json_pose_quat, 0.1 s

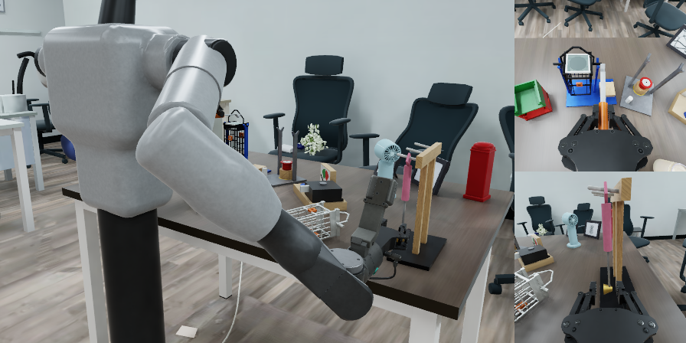R 211 -530 91, 100 3 0, 3 -100 -4, 32. L 520 174 226, 82 -16 -55, -13 -99 8, 14. Camera -606 -781 417, 79 56 -26, 58 -81 0
{"right": {"position": [0.211, -0.530, 0.091], "rotation": [0.025, -0.707, 0.005, -0.707], "gripper": 0.032}, "left": {"position": [0.520, 0.174, 0.226], "rotation": [0.066, 0.879, -0.041, 0.470], "gripper": 0.014}}

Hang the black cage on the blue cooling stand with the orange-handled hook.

{"left": {"position": [0.519, 0.168, 0.229], "rotation": [0.075, 0.880, -0.046, 0.467], "gripper": 0.000}}
